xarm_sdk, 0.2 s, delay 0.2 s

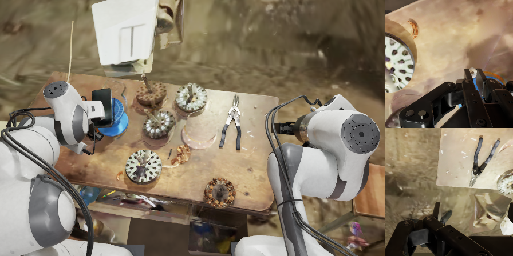R 347 -321 403, 48 1 -88, 3 100 4, 88. L 445 348 153, 2 1 -100, 51 86 2, 12. Camera -34 -38 1170, 45 1 -89, -2 -100 -2
right.set_servo_cartesian([346.9, -320.9, 403.3, 177.7, 28.7, 176.9])
right.set_gripper_position(850)
left.set_servo_cartesian([445.2, 347.9, 153.4, 179.1, 0.5, 149.1])
left.set_gripper_position(119)

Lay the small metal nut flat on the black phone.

left.set_servo_cartesian([521.1, 344.7, 175.2, 179.6, 0.4, 149.4])
left.set_gripper_position(1)
